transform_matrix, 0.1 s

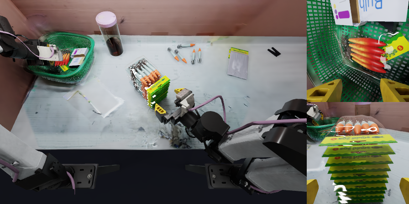R 264 -60 114, 77 64 -10, 64 -77 -1, 93. L 504 481 91, 61 -2 -79, -79 1 -61, 43. Camera 51 -5 554, 42 0 -91, 0 -100 0
right matrix: 0.085 0.638 0.765 0.264 0.059 -0.770 0.636 -0.060 0.995 -0.009 -0.103 0.114; gripper: 0.093
left matrix: -0.019 -0.791 0.612 0.504 -1.000 0.012 -0.016 0.481 0.005 -0.612 -0.791 0.091; gripper: 0.043

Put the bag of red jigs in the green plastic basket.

right matrix: 0.111 0.633 0.766 0.260 0.085 -0.774 0.627 -0.065 0.990 -0.004 -0.140 0.105; gripper: 0.094
left matrix: -0.040 -0.782 0.621 0.492 -0.999 0.029 -0.028 0.480 0.004 -0.622 -0.783 0.140; gripper: 0.044
